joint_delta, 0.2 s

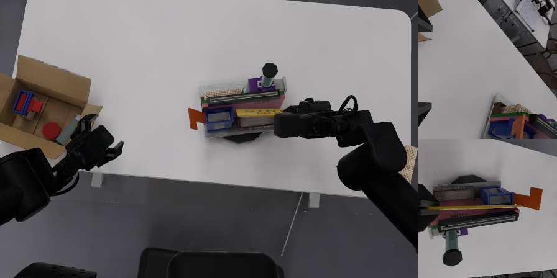R joints -40 -49 51 -113 9 31 59, 477 -129 282, 29 44 -85, 91 14 39, 3. L joints -16 86 -57 -122 49 15 16, 395 309 210, 70 -25 -67, -59 -74 -33, 84. Camera 130 17 1420, 22 3 -97, 14 -99 0

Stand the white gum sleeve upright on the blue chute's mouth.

R439549508559486497559497 L482519511509485540459501
